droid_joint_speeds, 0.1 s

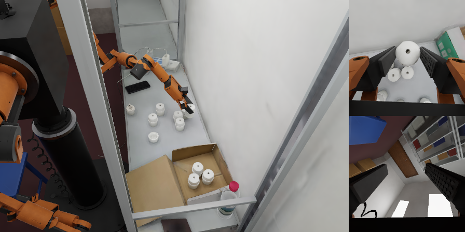R joints 73 -95 -68 -73 6 142 34, -199 -212 80, -90 44 -5, -40 -76 51, 73. L joints -112 -93 150 -97 9 88 -50, 577 98 154, 56 -11 -82, -19 -98 0, 46. Camera 331 -744 1008, 13 68 -72, 98 -18 1

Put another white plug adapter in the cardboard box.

[0.00, 0.00, 0.00, 0.00, 0.00, 0.00, 0.00, 0.00, -0.02, -0.25, 0.02, 0.02, -0.42, -0.19, 0.95, 0.59]
